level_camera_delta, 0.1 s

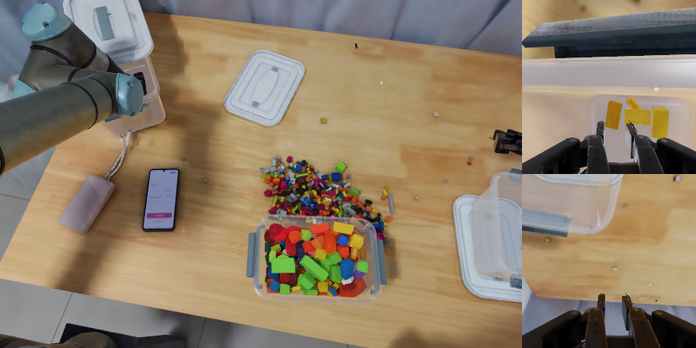R 505 603 360, 2 70 71, -100 0 3, 22. L -334 739 543, 21 97 12, -91 24 -34, 28. Camera 804, 0 91 41, 100 0 0

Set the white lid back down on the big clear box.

R500500500500500500501 L501460495500500500501
